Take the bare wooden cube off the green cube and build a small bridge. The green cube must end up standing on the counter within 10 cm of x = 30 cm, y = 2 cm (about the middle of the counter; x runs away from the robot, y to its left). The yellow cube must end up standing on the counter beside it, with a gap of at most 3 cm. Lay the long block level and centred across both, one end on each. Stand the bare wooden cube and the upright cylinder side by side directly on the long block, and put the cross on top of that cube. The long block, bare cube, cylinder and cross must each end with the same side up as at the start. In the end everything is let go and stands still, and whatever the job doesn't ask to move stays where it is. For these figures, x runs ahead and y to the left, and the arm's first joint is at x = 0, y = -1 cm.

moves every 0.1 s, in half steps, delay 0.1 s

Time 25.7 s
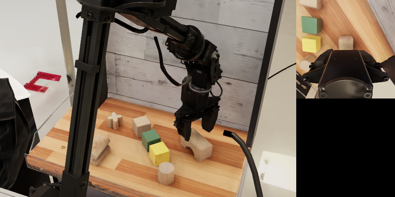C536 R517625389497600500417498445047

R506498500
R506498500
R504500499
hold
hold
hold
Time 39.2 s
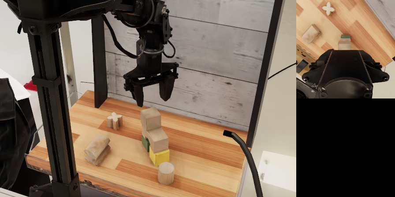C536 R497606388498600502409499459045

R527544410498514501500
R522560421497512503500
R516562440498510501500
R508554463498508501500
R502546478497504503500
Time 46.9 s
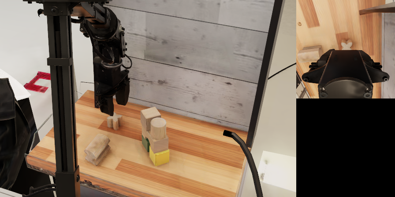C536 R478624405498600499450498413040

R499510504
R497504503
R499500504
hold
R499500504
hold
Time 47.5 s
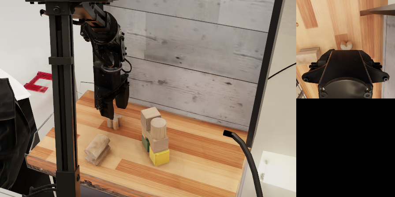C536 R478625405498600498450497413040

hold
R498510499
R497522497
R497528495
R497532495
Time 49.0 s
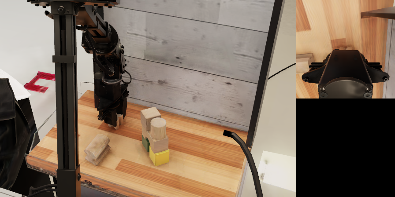C536 R478632406498600500452500412024

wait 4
R501476504502500501490
R501452511504500499490
R507426506504506499490
R514406502506512500490
R535402487506530500490
R549404472504546499490
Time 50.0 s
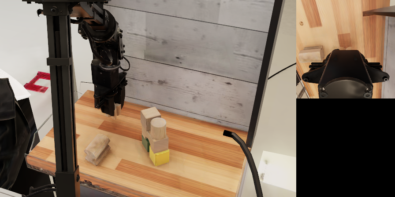C536 R478619403498600498446497416024

R567418460505558497490
R571434451503562497490
R565458452501556498490
R559474458502550499490
R541494470502534499490
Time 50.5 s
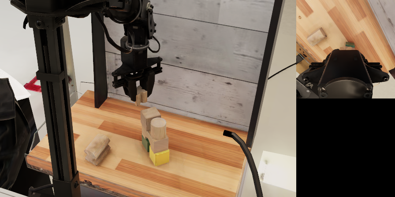C536 R493607392498600499413497450024

R528510483501522498490
R514512494502512499490
R508512500502506499490
R506506502
R508502502
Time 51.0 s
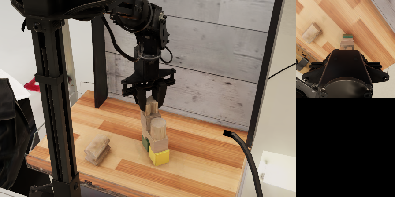C536 R495610389498600499410497457024

R505498504
R507496504
R508496502
R507494504
R505496504
R503498503
R503496503
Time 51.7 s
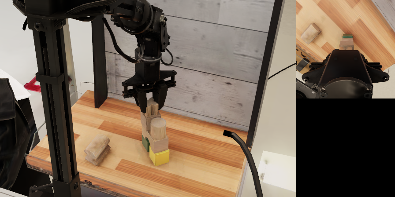C536 R496610389498600499409497458024

R501498502
R502498501
R502498501500500500514
R502500501500500500514
R500500500500500500510
hold
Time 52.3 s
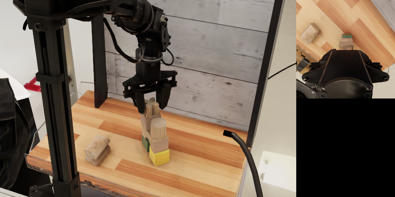C536 R496610389498600499409497459036

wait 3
R501480502502498499500
R501460504
R501448504
R501440504
R499444502
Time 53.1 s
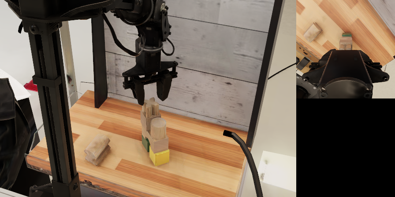C536 R496604389498600499409498459036

R499448502
R499462502
R501474502
R500486500
R501492498
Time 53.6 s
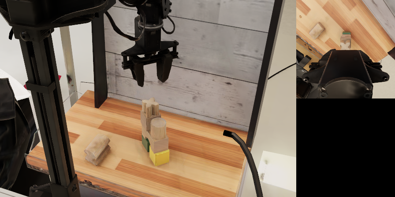C536 R496596390498600500409498458036

R501494498
R500496500
R498496499
R501494498
R500496500
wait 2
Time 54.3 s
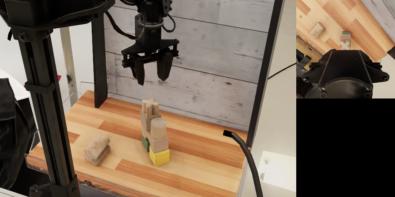C536 R496595390498600500409498458036

hold
hold
hold
hold
hold
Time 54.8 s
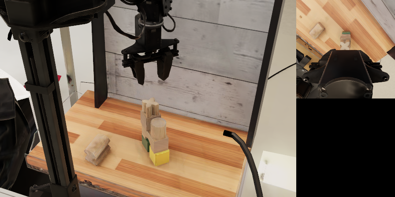C536 R496595390498600500409498458036

hold
hold
hold
hold
hold
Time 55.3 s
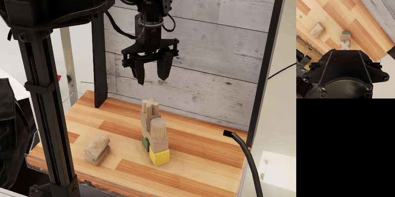C536 R496595390498600500409498458036

hold
hold
hold
hold
hold
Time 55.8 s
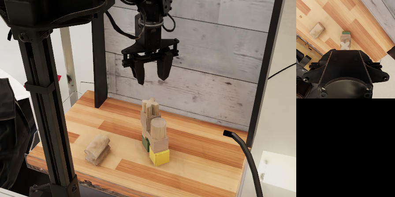C536 R496595390498600500409498458036

done
